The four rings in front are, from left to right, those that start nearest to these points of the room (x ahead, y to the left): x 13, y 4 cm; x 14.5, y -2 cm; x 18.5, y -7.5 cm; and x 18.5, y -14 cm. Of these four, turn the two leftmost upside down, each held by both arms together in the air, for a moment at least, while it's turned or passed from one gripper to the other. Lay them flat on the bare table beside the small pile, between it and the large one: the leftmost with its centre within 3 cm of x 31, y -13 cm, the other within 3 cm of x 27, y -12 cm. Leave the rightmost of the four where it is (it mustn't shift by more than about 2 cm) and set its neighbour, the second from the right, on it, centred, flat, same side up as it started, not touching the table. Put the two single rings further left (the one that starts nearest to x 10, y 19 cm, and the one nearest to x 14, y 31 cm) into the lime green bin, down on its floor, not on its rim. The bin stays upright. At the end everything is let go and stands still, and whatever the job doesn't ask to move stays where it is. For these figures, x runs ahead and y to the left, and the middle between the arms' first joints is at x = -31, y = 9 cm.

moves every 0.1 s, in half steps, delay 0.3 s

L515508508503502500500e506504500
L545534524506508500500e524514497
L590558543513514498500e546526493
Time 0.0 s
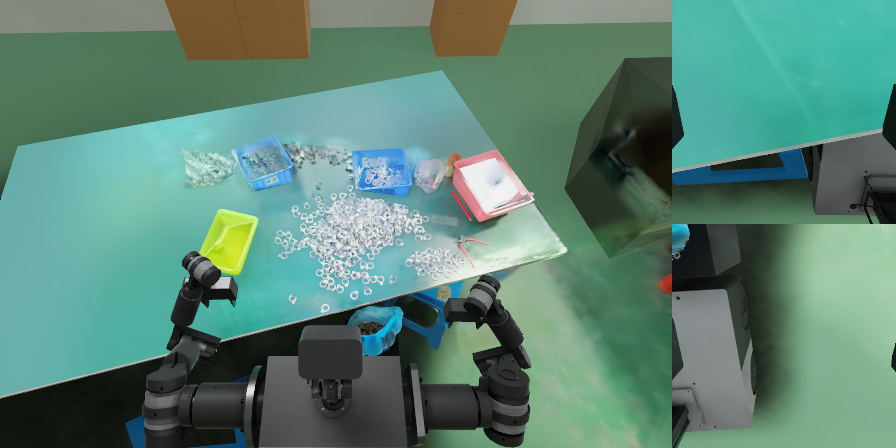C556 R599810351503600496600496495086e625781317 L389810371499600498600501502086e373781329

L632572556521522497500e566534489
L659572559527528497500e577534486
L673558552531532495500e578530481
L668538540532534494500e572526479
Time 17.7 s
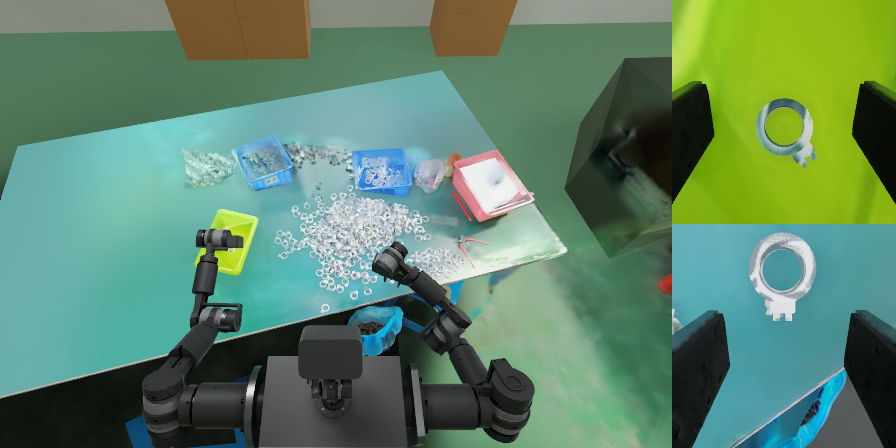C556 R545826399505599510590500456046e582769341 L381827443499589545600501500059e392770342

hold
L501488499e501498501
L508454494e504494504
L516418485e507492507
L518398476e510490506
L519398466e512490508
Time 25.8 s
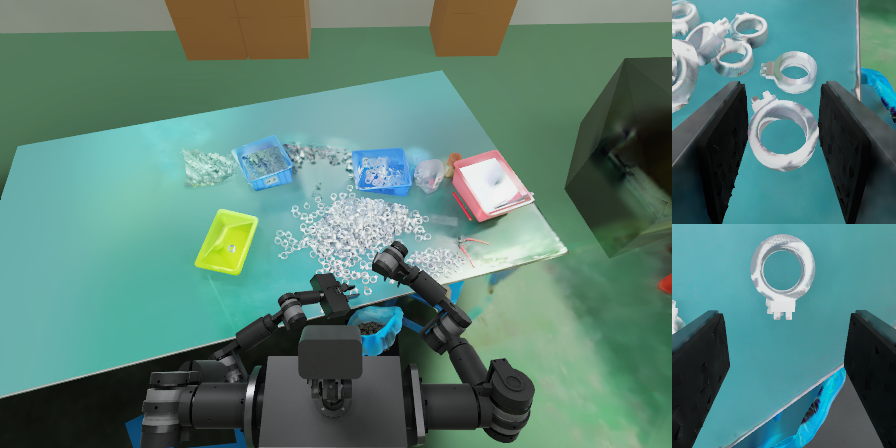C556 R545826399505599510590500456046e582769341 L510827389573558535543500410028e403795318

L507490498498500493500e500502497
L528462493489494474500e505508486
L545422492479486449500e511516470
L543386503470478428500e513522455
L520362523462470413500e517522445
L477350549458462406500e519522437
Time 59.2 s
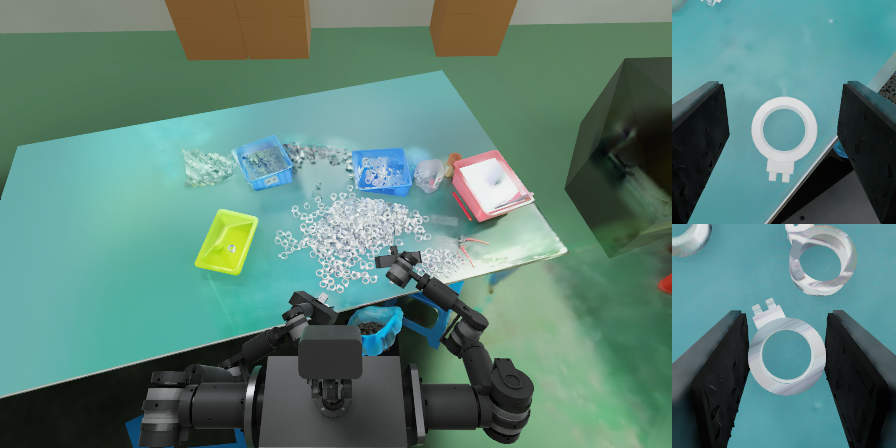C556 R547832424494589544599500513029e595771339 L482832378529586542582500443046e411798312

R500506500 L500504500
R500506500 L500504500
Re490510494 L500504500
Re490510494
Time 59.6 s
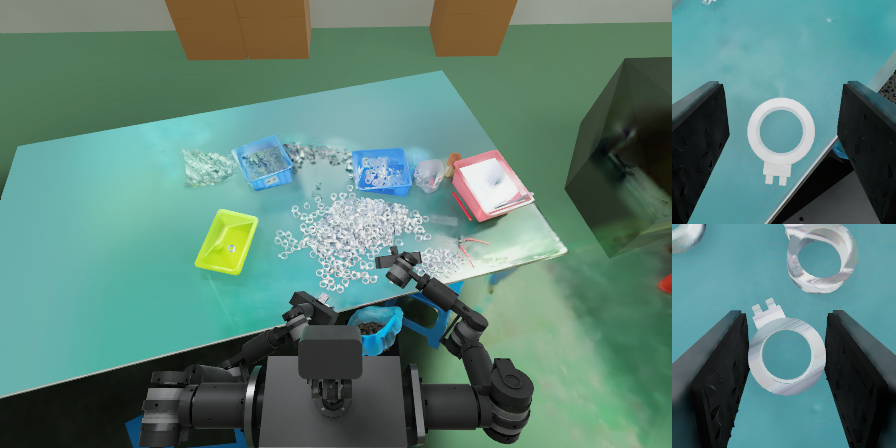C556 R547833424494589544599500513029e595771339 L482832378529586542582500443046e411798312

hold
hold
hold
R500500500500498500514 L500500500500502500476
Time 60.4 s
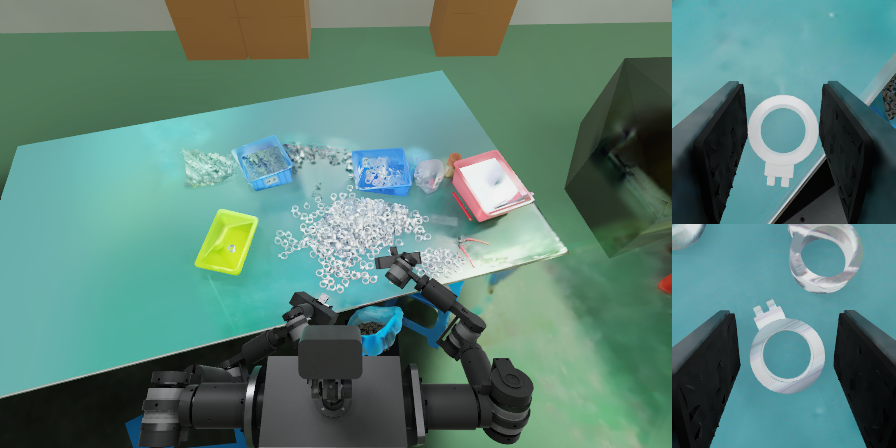C556 R547834425494589544599500514039e594773338 L482833378529586542582500443029e410798312

L500500500500500500494
R500488500 L500488500500500500504
R500478500 L500476500
R500472500 L500472500
R500472500 L500472500
R500472500 L500474500
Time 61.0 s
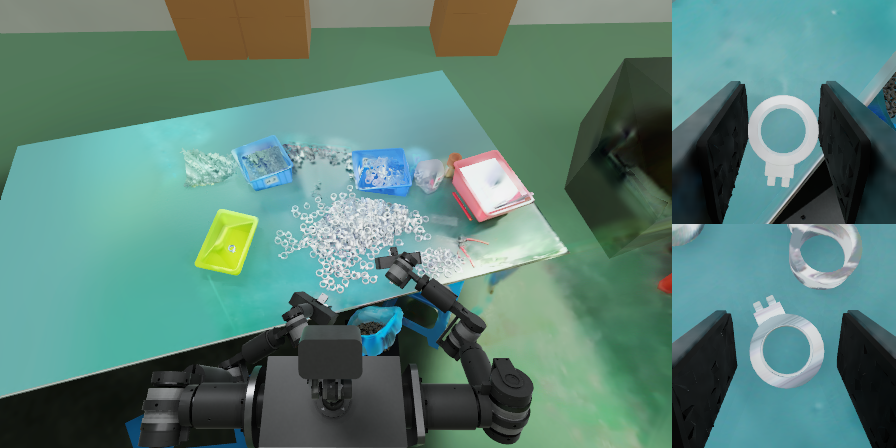C556 R547833424494590544599500514040e594772338 L481832378529586541582500443028e411798312

R500472500 L500474500
R500482500e489502501 L500482500
R499494501e489506498 L501494499
hold
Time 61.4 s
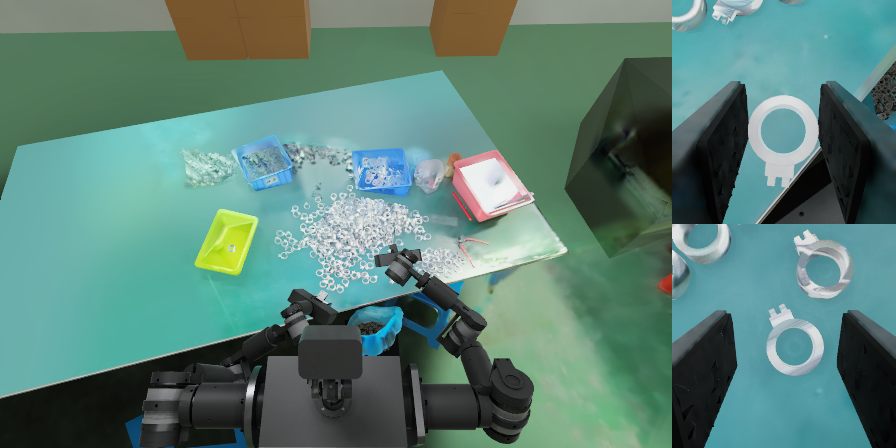C556 R546827424494590544599500515040e594771339 L481826378528586542583500444028e412796314

hold
hold
hold
R500474492497500500500e503492505
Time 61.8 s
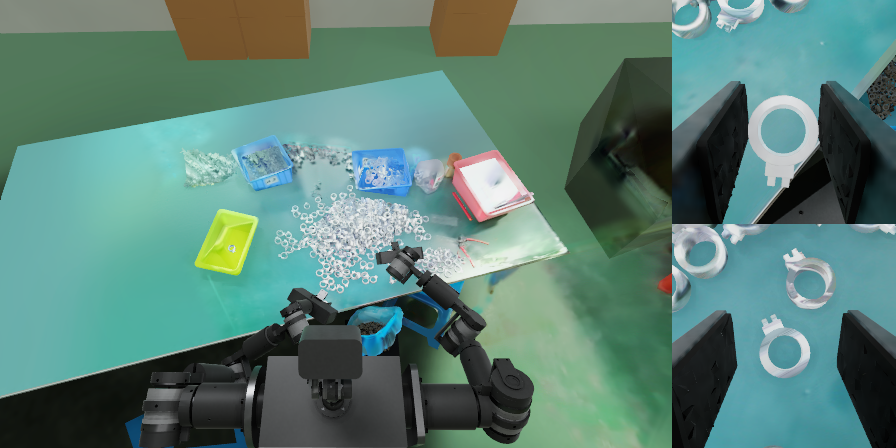C556 R547824425494589544599500514040e594770340 L481825378529586542583500444028e413796315

R503416473e511476515
R509378457497500500500e520466520
R513404461e515472516
R506458484e507488507
R501492499
hold
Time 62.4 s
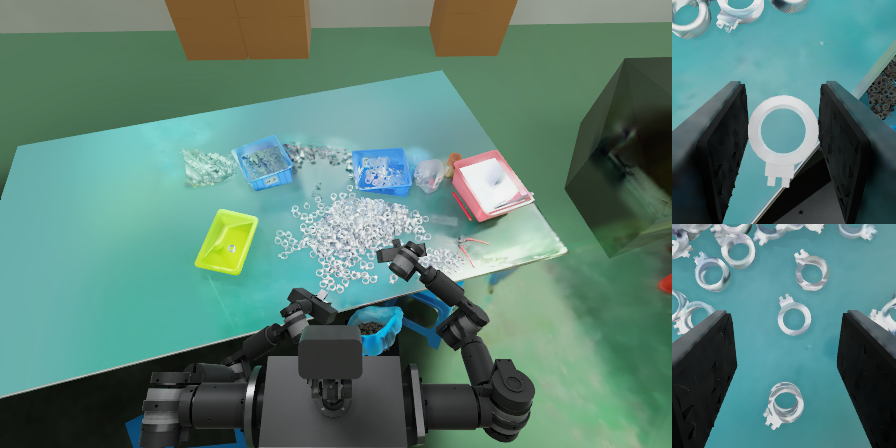C556 R546807417493590542599500515040e595767342 L481825378529586542583500443028e413796315

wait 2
L493500507e497498503
L476502524502498504500e494496510
L452502548502496510500e488492519
L426500568502494513500e483486528
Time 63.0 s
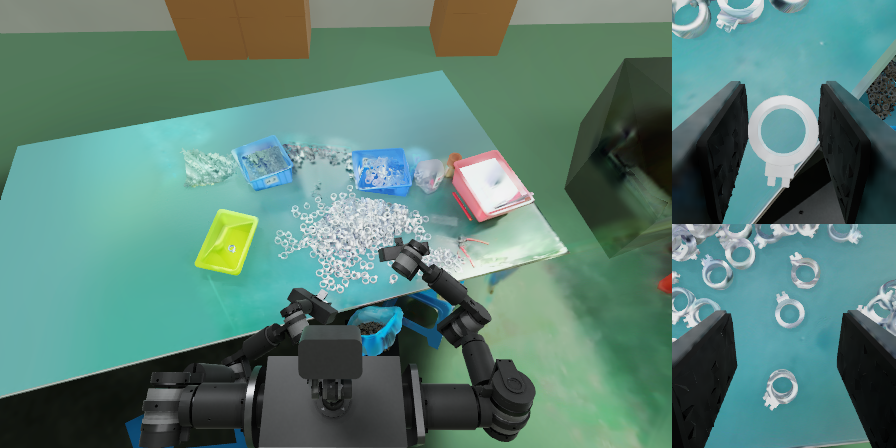C556 R547804416493590542599500515040e596765343 L481825378529586541582500443028e413796315

L404496583502492515500e478482534
L384490595501488517500e474478538
L368482600501486514500e471474541
L357472598499486513500e467470543
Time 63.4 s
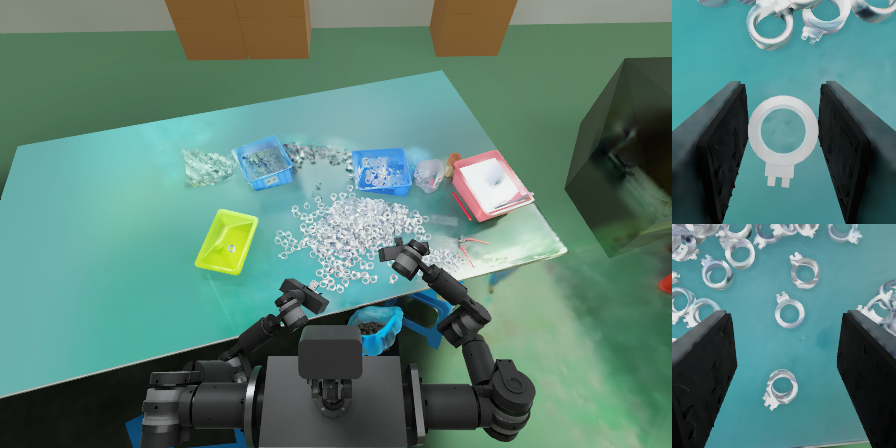C556 R547804416493590542599500515040e596765343 L472825387523587543584505445028e411794318

L352464591499486510500e466464544
L348454584498486506500e467462543
L350450570496486502500e468458542
L359446559498488496500e467458537
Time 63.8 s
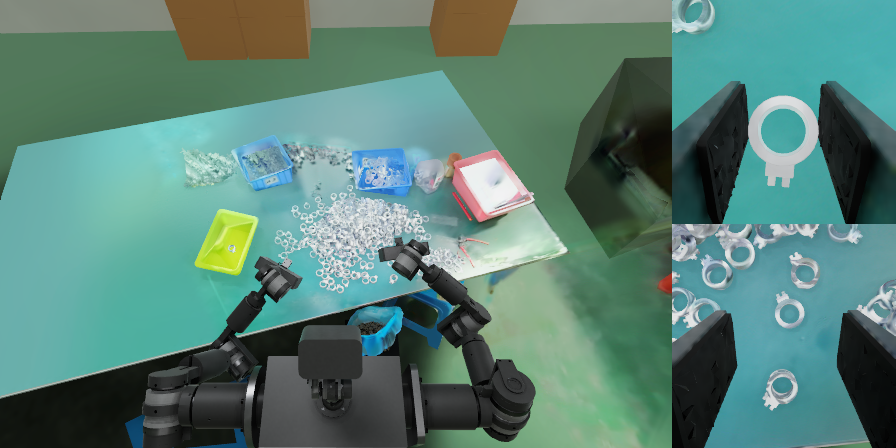C556 R547804416493590542599500515040e596765343 L444822407508589544587516453028e404789327

L370442547501488493500e468458533
L383440538502490489500e472456531
L400444529502494486500e475456528
L415446521503496484500e479458524
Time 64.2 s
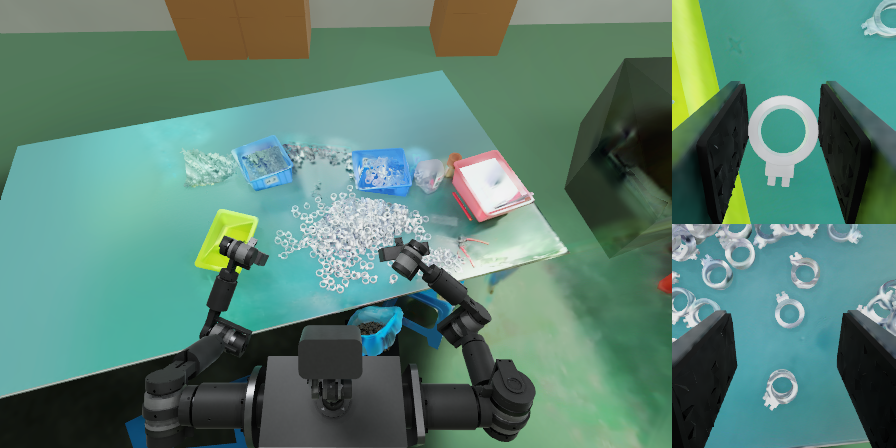C556 R547804416493591542599500515040e596765343 L408810424503590543591516462028e397779337

L433450515505498486500e483462519
L450458511506498484500e485468516
L462464509506500487500e488474511
L473474506505500491500e492480509
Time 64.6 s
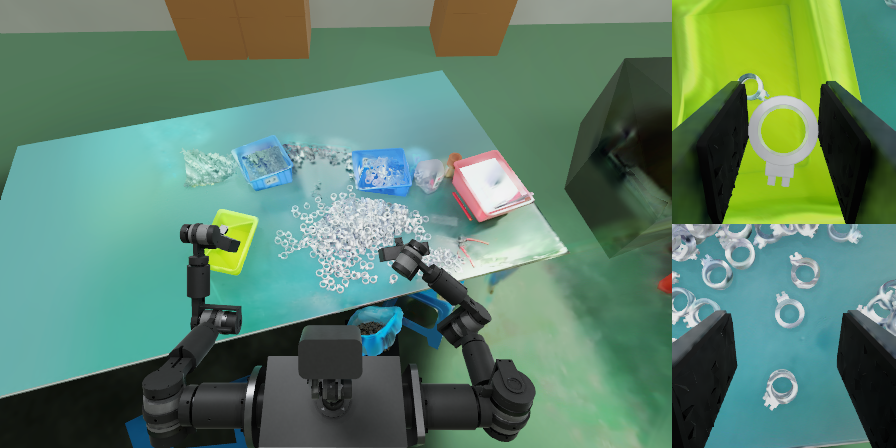C556 R547804416493591542599500515040e596765343 L389800429509589544593508465028e392771342

L486484504502500494500e496488504
L496494502e497496503
hold
hold
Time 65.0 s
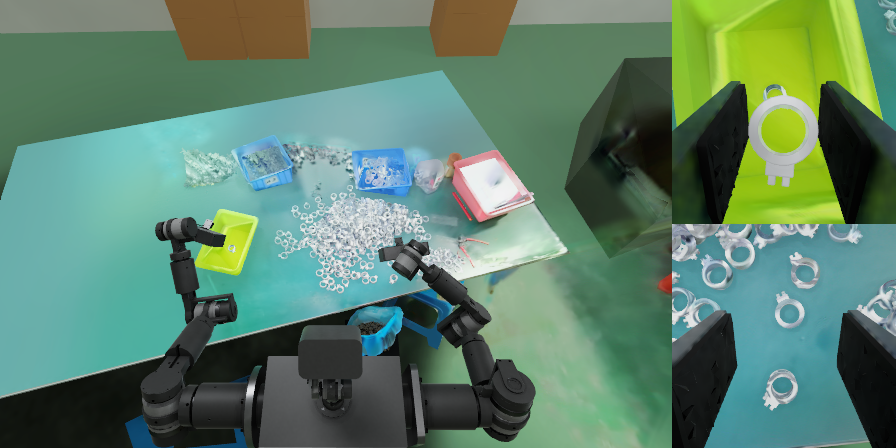C556 R547804416493591542599500515040e596765343 L380792431517586548594501466028e389765344

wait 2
L500520503e502510494
L500572508e503534481
L502628510e505558464
L500658500e506566454
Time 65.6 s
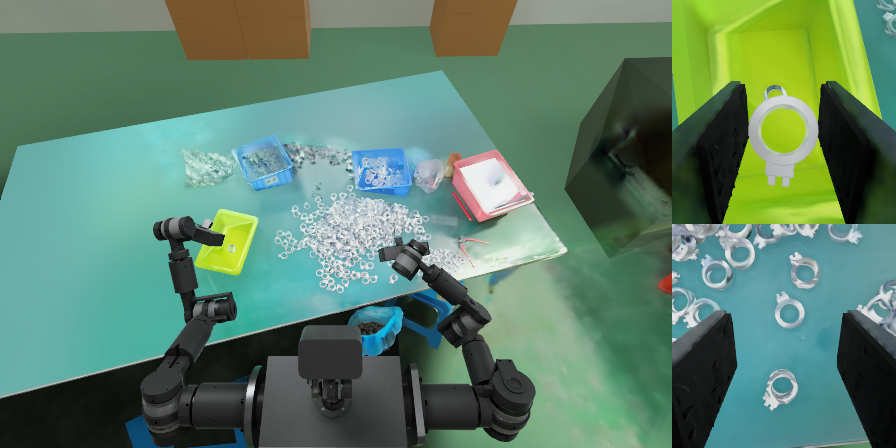C556 R547804416493591542599500515040e596765343 L379792432518586548594500466028e389766344

L499648489e506560454
L501598487e505538467
L501540493e502516486
L500506497
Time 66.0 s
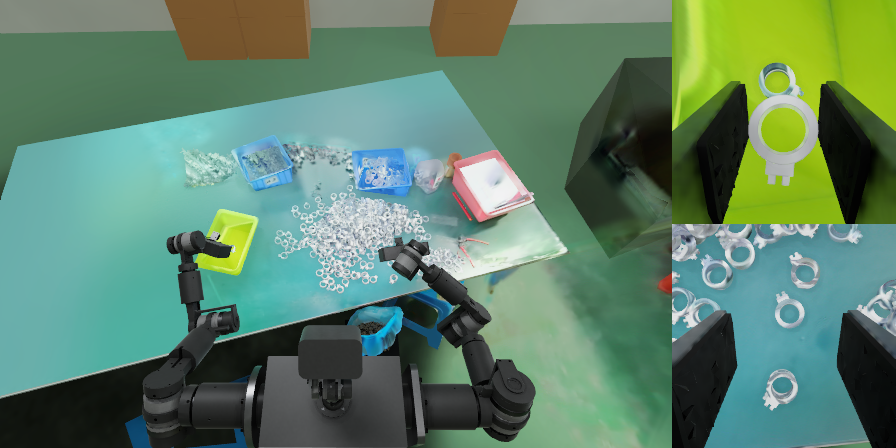C556 R547804416493591542599500515040e596765343 L379819433518586548594500466028e390775338

hold
hold
hold
hold
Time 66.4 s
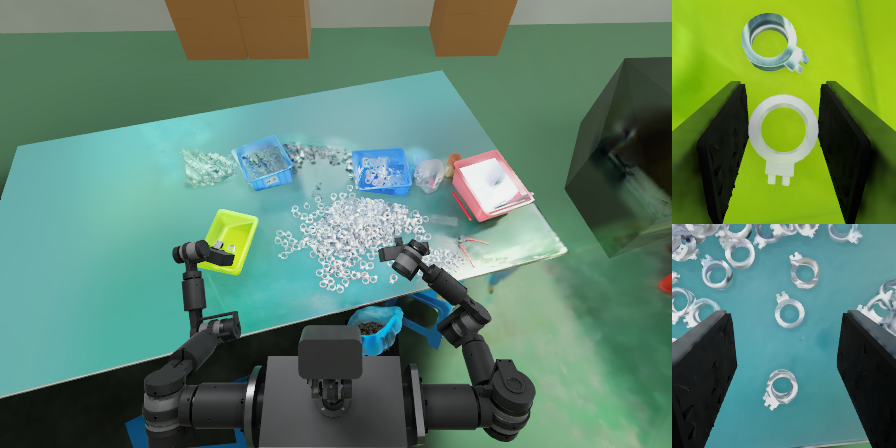C556 R547804416493591542599500515040e596765343 L379828431518586548594499466028e390780334

L500502500
L500506500
L500506500
L500506500
L500506500
L500506500
L500504500
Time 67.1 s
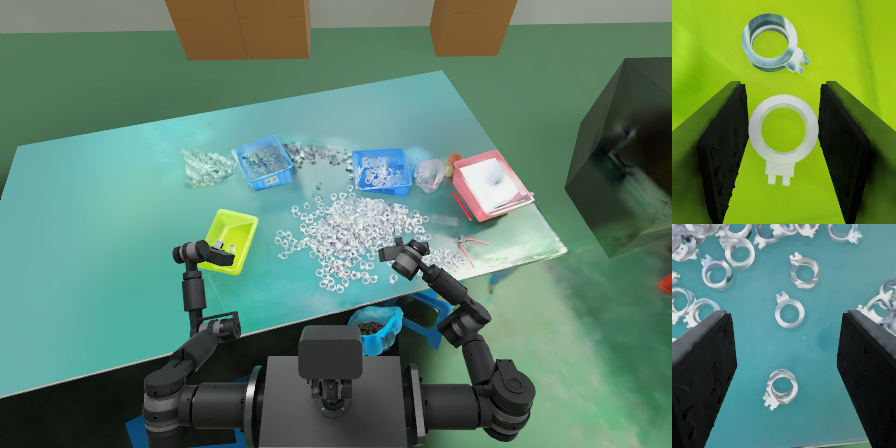C556 R547804416493591542599500515040e596765343 L379828432518586548594499466028e390780334

L500504500
L500506500
L500506500
L500506500
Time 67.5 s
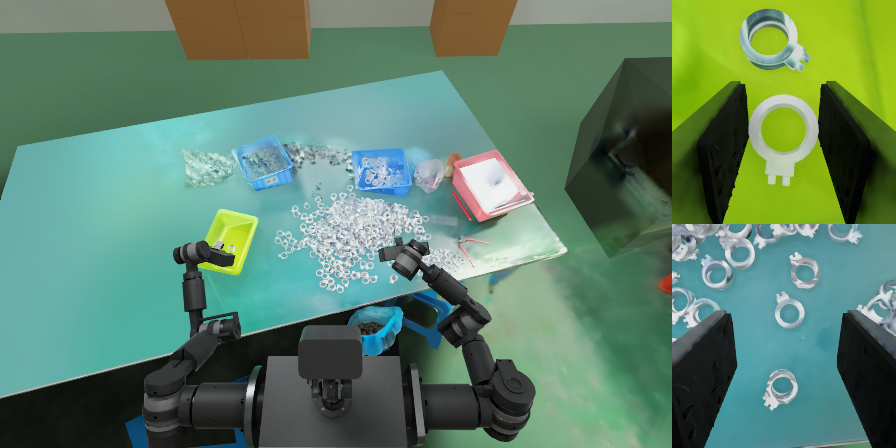C556 R547804416493591542599500515040e596765343 L379829432518586548594499466028e390780334

hold
L500502500
L500504500
L500506500
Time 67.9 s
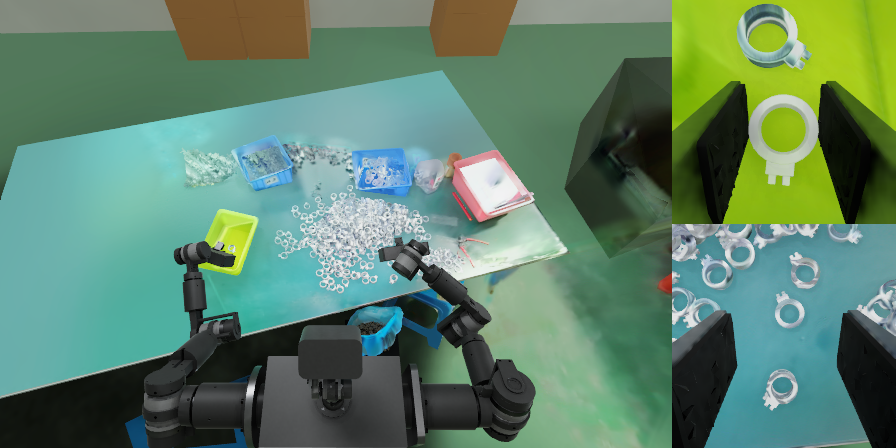C556 R547804416493591542599500515040e596765343 L379830432518586548594499466028e390780334

L500506500
hold
hold
hold
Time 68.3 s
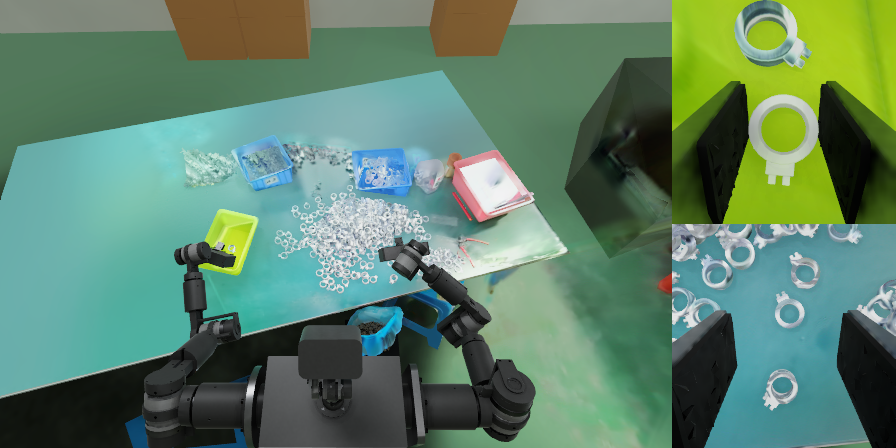C556 R547804416493591542599500515040e596765343 L379831432518586548594499466028e390780334

hold
L500500500500500500514
L500500500500500500512
hold
hold
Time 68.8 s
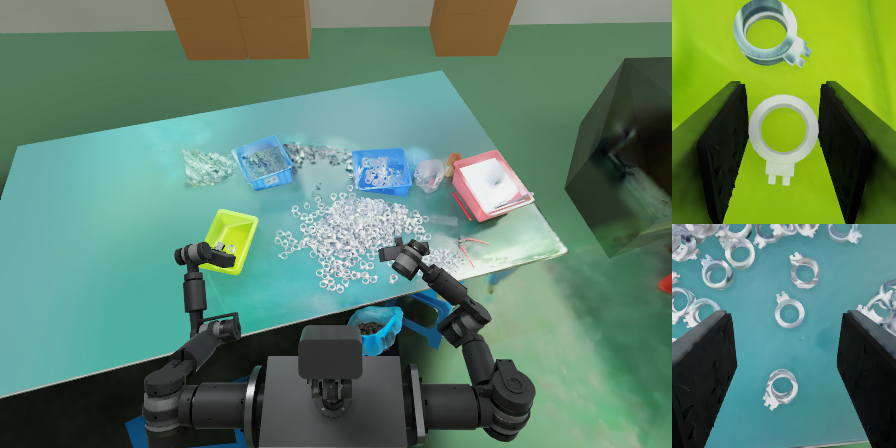C556 R547804416493591542599500515040e596765343 L379831432518586548594499466032e390780333

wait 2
L500488500
L500476500
L500472500
L500472500
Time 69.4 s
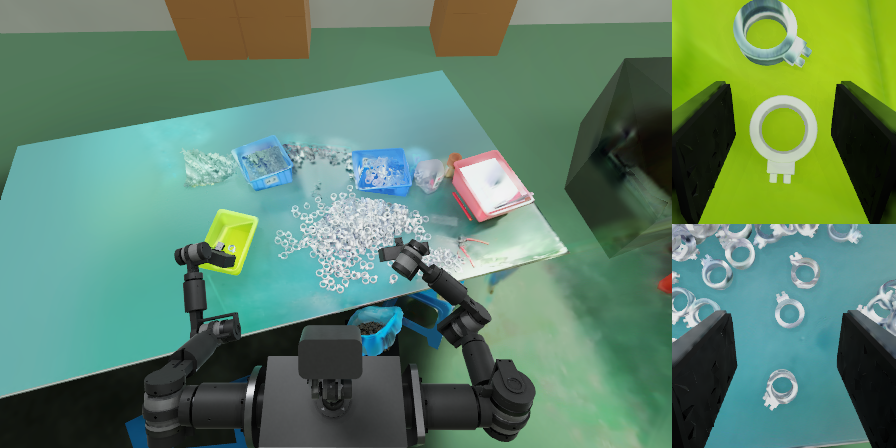C556 R547804416493591542599500515040e596765343 L379831432518586548594499466040e390780334

L500482500
L500494500
hold
hold
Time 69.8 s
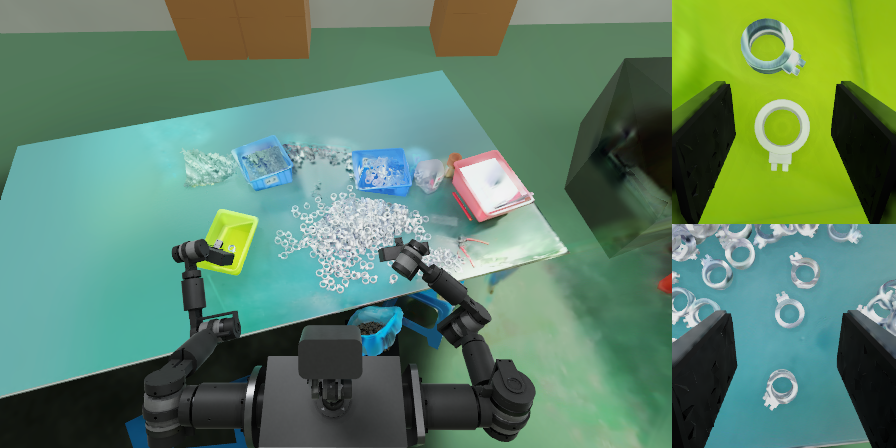C556 R547804416493591542599500515040e596765343 L379827431518586548594499466040e390779334

hold
L502466504e499488510
L502394507e498460533
L499344501e494440546
L498372496e495448536
L500444497e499478516
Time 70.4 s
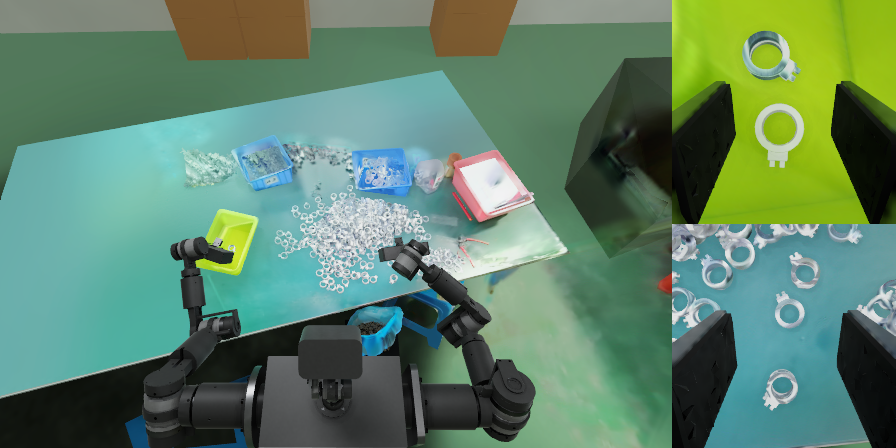C556 R547804416493591542599500515040e596765343 L380820432518586547594499466040e390777336

L499492499
hold
hold
hold
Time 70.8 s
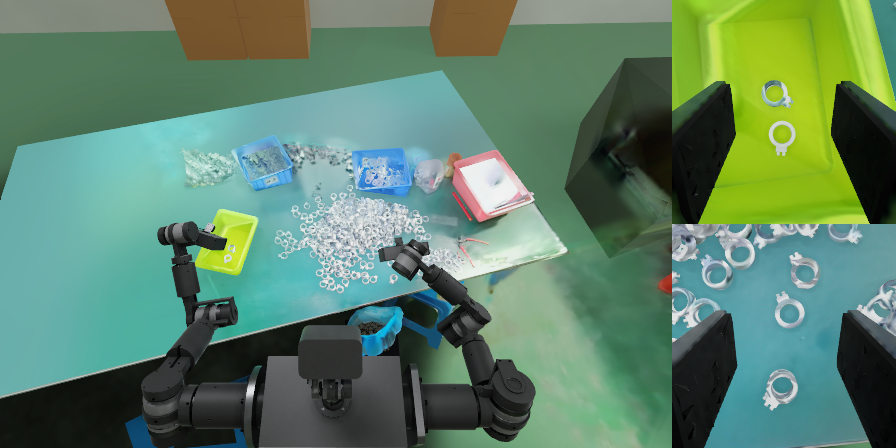C556 R547804416493591542599500515040e596765343 L380799432518586548594500465040e389768343

hold
hold
hold
hold
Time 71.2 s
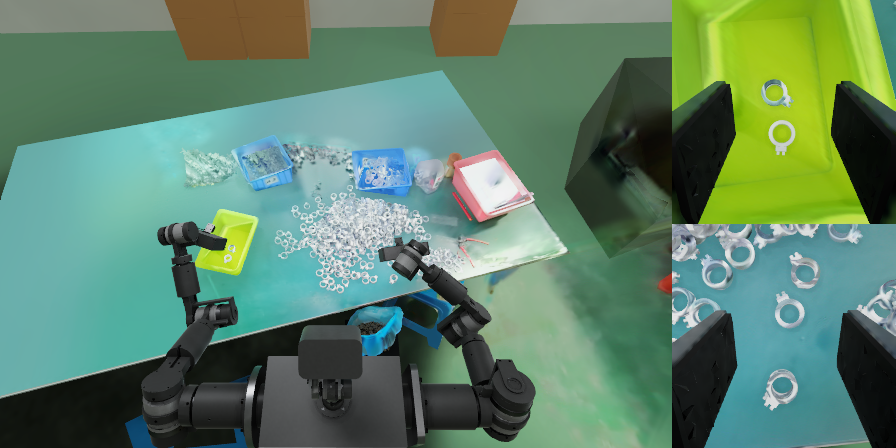C556 R547804416493591542599500515040e596765343 L380799432518586548594500465040e389769343

hold
hold
hold
hold
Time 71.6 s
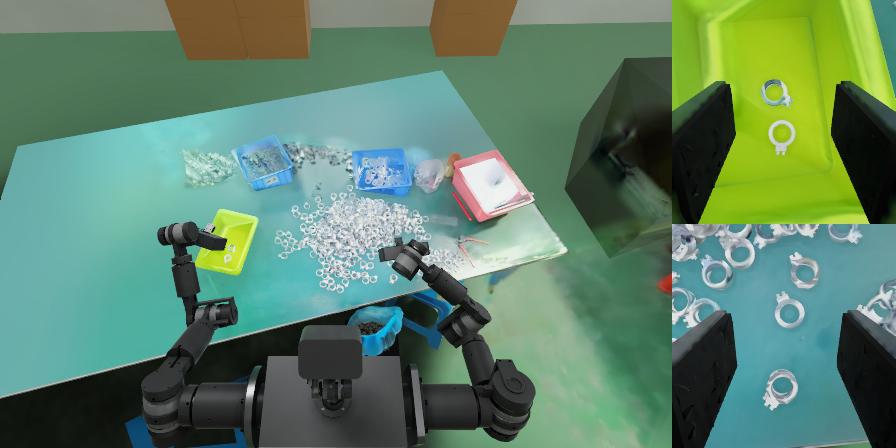C556 R547804416493591542599500515040e596765343 L379799432518586548594500465040e389769343

hold
hold
hold
hold
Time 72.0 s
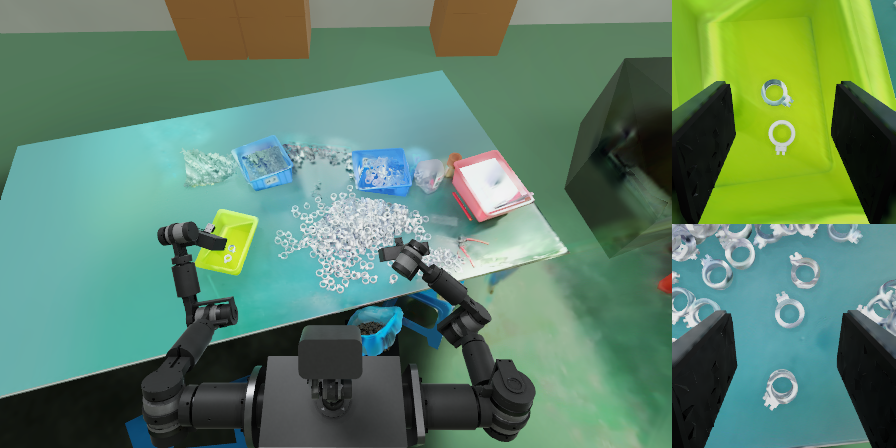C556 R547804416493591542599500515040e596765343 L379799432518586548594500465040e389769343

done
